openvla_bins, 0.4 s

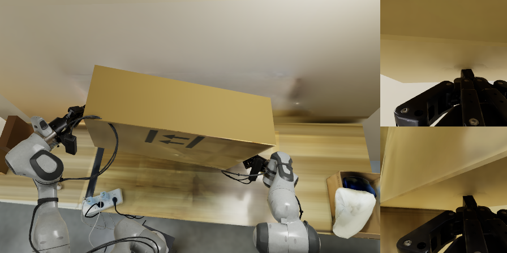R 282 149 1540, -67 -37 64, 22 -93 -31, 0. L -418 -79 1106, 54 -62 57, -32 48 82, 0. Camera 1626, -6 -45 -89

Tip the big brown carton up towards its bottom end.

138 130 131 125 117 132 1 156 118 105 140 120 137 0
